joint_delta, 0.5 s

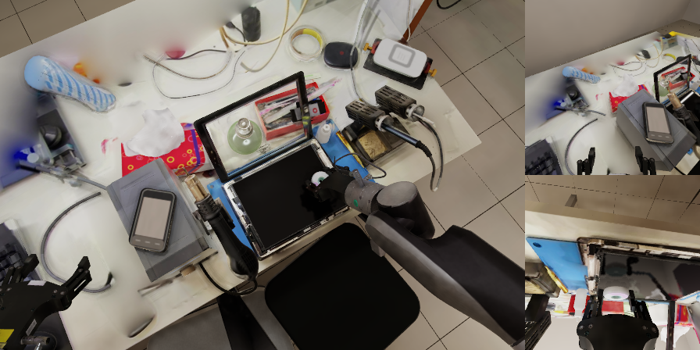R joints 93 85 -119 -100 -95 -33 -2, 436 -395 45, 48 17 -86, -32 95 1, 44. L joints -107 50 104 -134 -135 14 62, 405 72 242, 66 -26 -71, -36 -93 0, 69. Camera 325 -200 756, 22 -11 -97, -32 -95 3

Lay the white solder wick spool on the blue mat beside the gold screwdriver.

R505538505479526493562484 L500500500500500500500501
